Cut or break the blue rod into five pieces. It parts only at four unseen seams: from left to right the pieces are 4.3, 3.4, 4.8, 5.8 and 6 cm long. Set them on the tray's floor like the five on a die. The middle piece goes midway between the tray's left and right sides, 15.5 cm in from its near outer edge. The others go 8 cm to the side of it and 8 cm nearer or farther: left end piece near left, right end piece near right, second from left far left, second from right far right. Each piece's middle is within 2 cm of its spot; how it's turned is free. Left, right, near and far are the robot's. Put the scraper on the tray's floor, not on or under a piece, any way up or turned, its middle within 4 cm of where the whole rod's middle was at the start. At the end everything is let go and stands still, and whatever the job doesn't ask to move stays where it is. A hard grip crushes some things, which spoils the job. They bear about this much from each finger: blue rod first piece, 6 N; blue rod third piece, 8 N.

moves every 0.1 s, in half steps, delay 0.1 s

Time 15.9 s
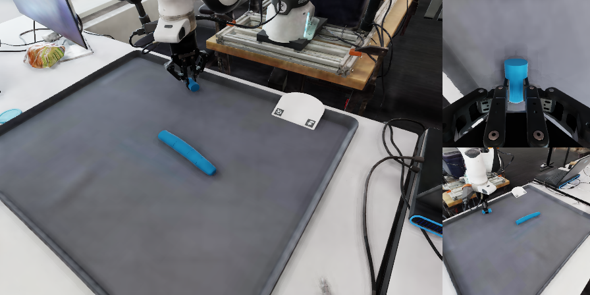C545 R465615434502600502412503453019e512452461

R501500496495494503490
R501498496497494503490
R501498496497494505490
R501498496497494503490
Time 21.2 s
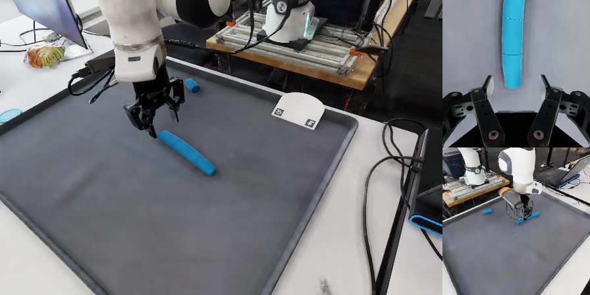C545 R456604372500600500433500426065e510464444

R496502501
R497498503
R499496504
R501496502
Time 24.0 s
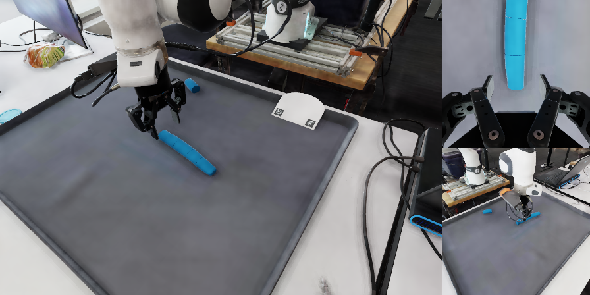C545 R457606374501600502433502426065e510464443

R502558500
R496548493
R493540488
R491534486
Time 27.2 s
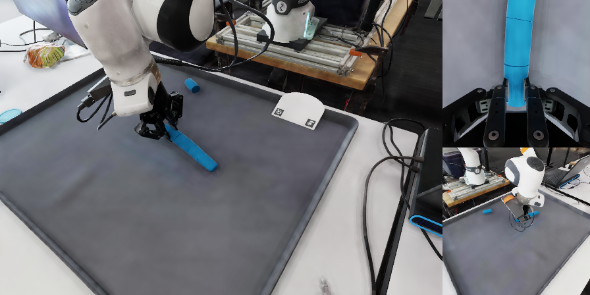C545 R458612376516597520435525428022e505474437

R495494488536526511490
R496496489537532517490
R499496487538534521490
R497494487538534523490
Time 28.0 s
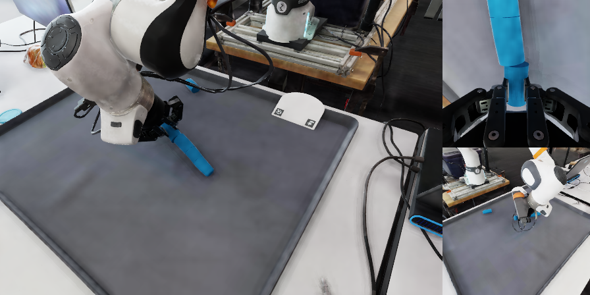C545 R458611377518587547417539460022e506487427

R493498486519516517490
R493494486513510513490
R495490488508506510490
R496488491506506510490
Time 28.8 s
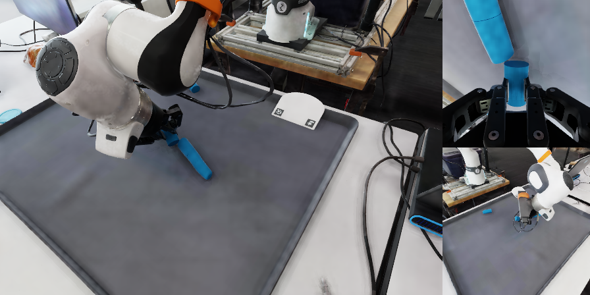C545 R457611375517583552412537470022e506494424

hold
hold
R497502503
hold
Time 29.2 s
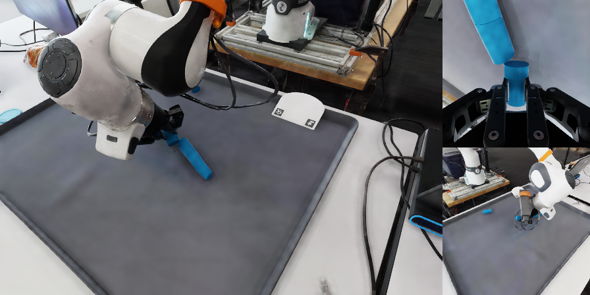C545 R458611375516583554411535471022e507494423

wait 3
R498492501494500501490
R495486505489500502490
R485464521476500507490
R478442540465500510490
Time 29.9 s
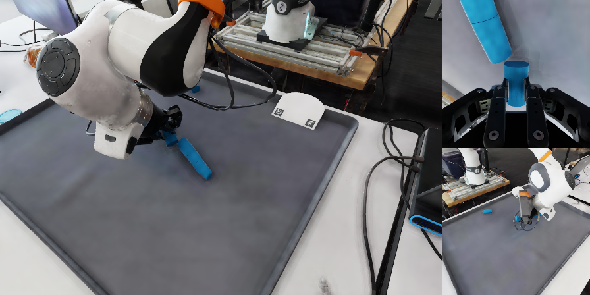C545 R456611375515584552410534471022e507492424

R477436571459498509490
R479436596457496506490
R490448601462496505490
R497470606462496505490
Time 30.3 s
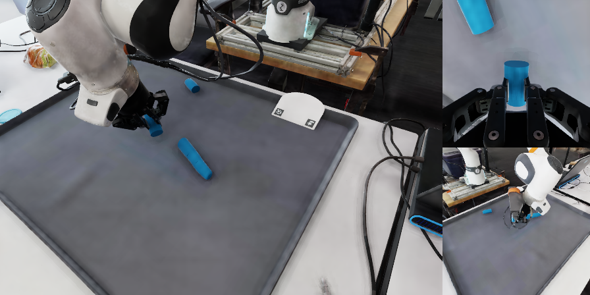C545 R447605380509592537408522467022e507479432

R500488605459496507490
R504496594462496505490
R507512582459496507490
R511520564461496507490
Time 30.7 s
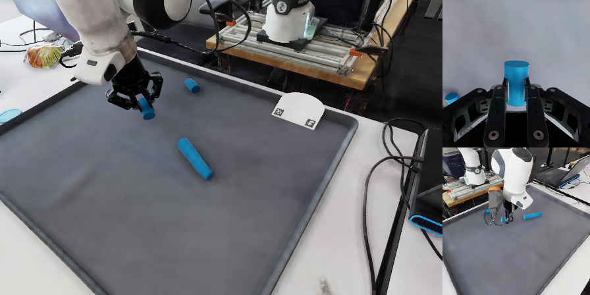C545 R441604392505598521408512464022e507467442

R517522549466496506490
R523524534472496504490
R524520520479496503490
R522514511483496502490
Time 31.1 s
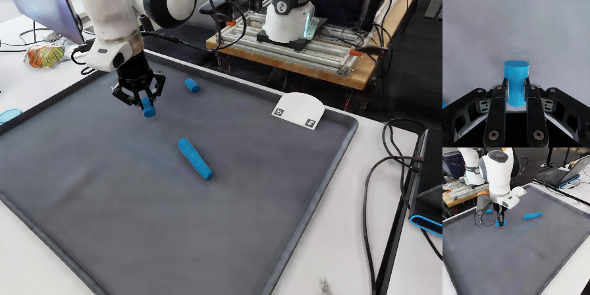C545 R440610399502600508407504463022e506464448

R521512507485496503490
R517512506489496502490
R515514508491496502490
R513516505493496502490
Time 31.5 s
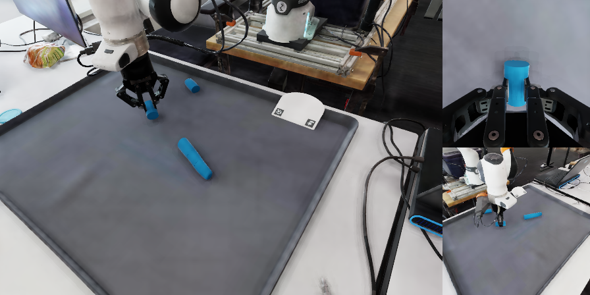C545 R441612400501600504407502462022e504464448

R513514505493498502490
R511514505494498501490
R511512505494498501490
R511506505494498501490
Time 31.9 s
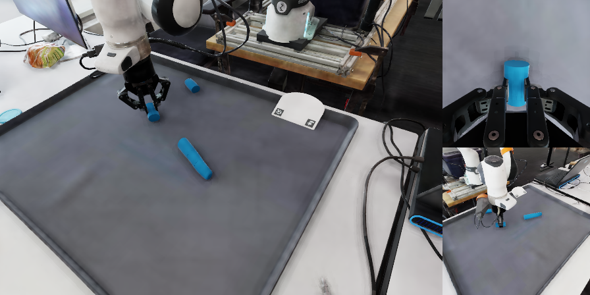C545 R441614400501600503407502462022e504465448

R510504502493496502490
R510500502493496502490
R510500502494496501490
R509500504494498501490
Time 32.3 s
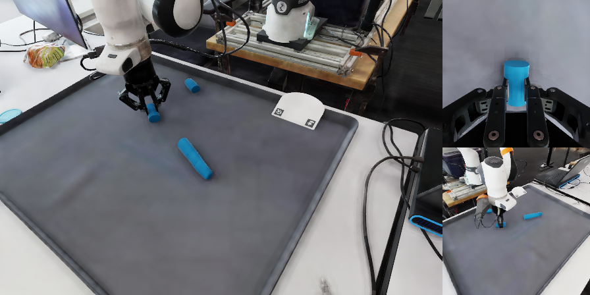C545 R441615400501600503407502462022e504465448

R509500504494498501490
R509500504
R509498506
R507494504
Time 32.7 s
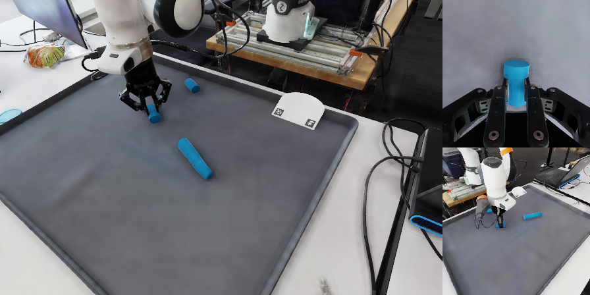C545 R441616400500600501408501461022e503465448

R507494504
R507494504
R505496503
R504496501
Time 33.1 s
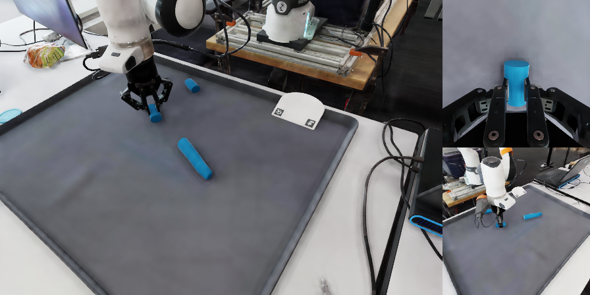C545 R442615400500600500408500461022e503465448

R500496500
R499496498
R497496497
R497498497
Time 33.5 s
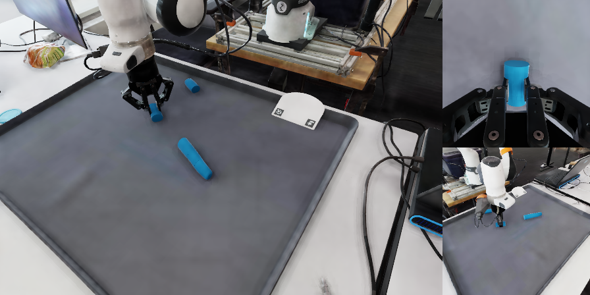C545 R443615401500600500408500461022e504464449

hold
hold
hold
R498500500500500500540
R498500500500500500540
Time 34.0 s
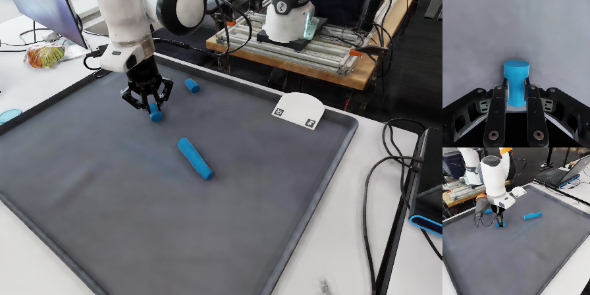C545 R443615400500600500408500461022e504464449

R498498500500500500540
R498498500500500500533
R501482496500498500524
R504468493500496500515
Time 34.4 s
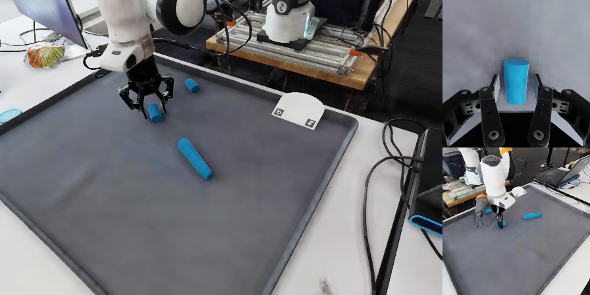C545 R442615400500600500408500461054e504464449

R518440478502492500506
R531418464502486499500
R547428448502484499500
R559448436502484500500
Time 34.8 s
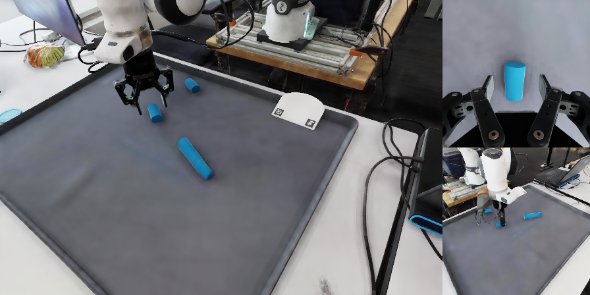C545 R444607396500600499409500458065e507461450

R559472436504486501500
R560494436506488501500
R559506434506490501500
R554510429506492501500
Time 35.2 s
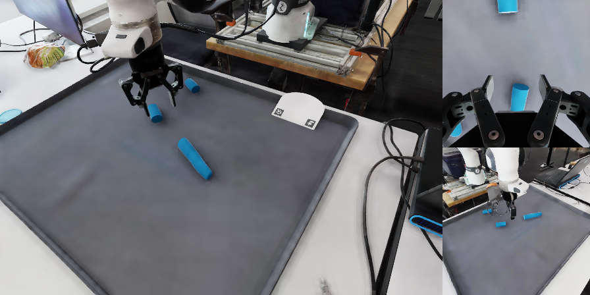C545 R453601385501600498413500450065e512458450

R536512443506496501500
R535514440506496501500
R534520434506494501500
R541522423506492501500
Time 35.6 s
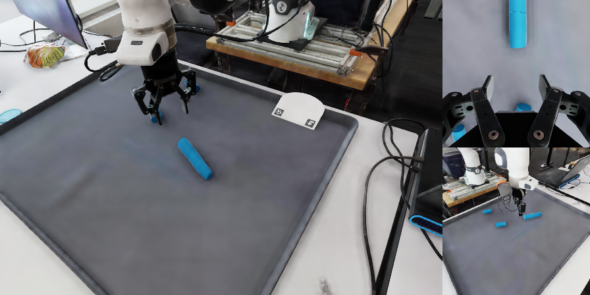C545 R461600377501600498416500446065e515458448

R532524436506494501500
R531524438506496501500
R526524444505496503500
R523522446505496503500
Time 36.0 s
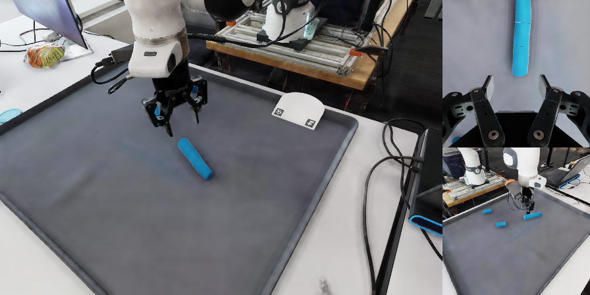C545 R468601367501600498418500442065e516460444

R520522451505498503500
R517520457
R510520465506500501500
R507520471
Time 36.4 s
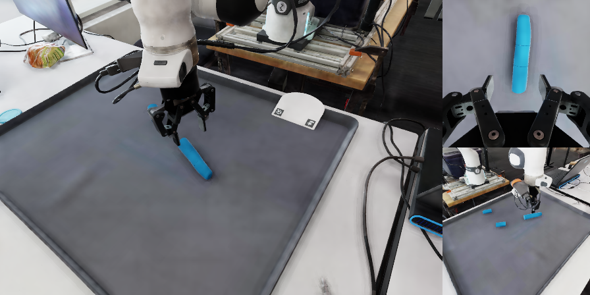C545 R472602361501600498420500440065e517462441

R504520474505500503500
R506520477
R508520477505500503500
R508520475
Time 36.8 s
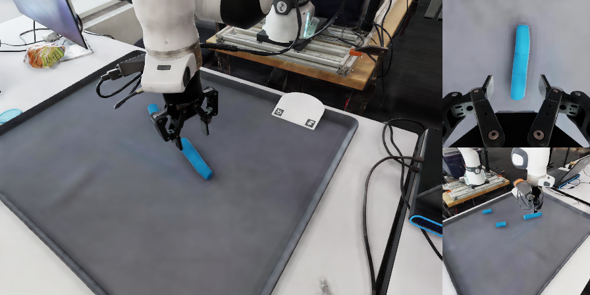C545 R474602358501600498420500439065e517463440

R505518479
R502518484
R498518489
R496518491
